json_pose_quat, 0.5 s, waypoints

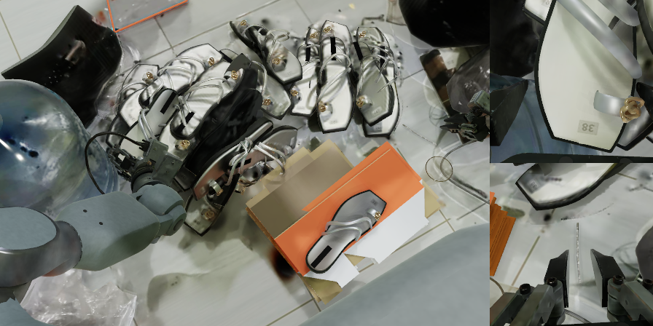R 301 -603 113, 52 27 -81, 45 -89 -1, 21. L 599 99 118, 74 0 -68, -55 -58 -60, 95. Camera 121 60 1191, 29 -16 -94, -48 -88 0
{"right": {"position": [0.301, -0.603, 0.113], "rotation": [0.076, -0.925, -0.221, -0.300], "gripper": 0.021}, "left": {"position": [0.599, 0.099, 0.118], "rotation": [0.184, -0.814, 0.418, -0.358], "gripper": 0.095}}

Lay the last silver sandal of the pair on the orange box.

{"right": {"gripper": 0.022}, "left": {"position": [0.597, 0.098, 0.116], "gripper": 0.063}}
